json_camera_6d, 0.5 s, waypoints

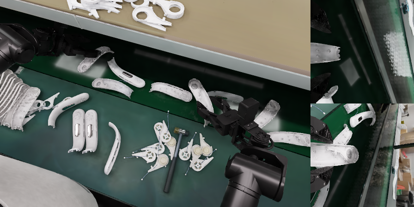R 191 -12 713, -40 -55 74, 91 -33 24, 50. L -282 -272 870, 58 -20 79, 66 69 -30, 85. Camera 759, 0 -40 -91
{"right": {"position": [0.191, -0.012, 0.713], "rotation": [-0.112, -0.768, -0.630, 0.911, -0.332, 0.244], "gripper": 0.050}, "left": {"position": [-0.282, -0.272, 0.870], "rotation": [0.489, -0.692, -0.531, 0.655, 0.693, -0.300], "gripper": 0.085}}

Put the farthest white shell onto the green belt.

{"right": {"position": [0.129, -0.012, 0.747], "rotation": [-0.631, -0.553, -0.544, 0.441, -0.833, 0.335], "gripper": 0.036}, "left": {"position": [-0.282, -0.272, 0.871], "rotation": [0.488, -0.692, -0.531, 0.655, 0.693, -0.301], "gripper": 0.085}}
